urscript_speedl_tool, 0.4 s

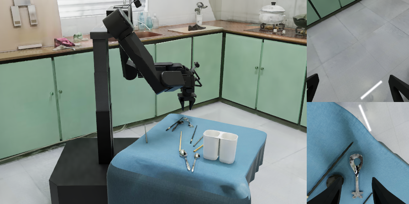R 199 782 2027, 1 100 2, 98 -1 18, 41. L 304 697 2299, 82 56 10, 2 15 -99, 99. Base. Camera 856, 0 34 94, 100 0 0

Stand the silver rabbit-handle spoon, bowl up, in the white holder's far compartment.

speedl(in_tool([0.003, 0.001, 0.013, -0.01, -0.01, -0.01]), a=5) # right
rq_move(151) # right
speedl(in_tool([0.000, 0.000, 0.000, 0.00, 0.00, 0.00]), a=5) # left
rq_move(3) # left
set_base([0.000, 0.000, 0.000])
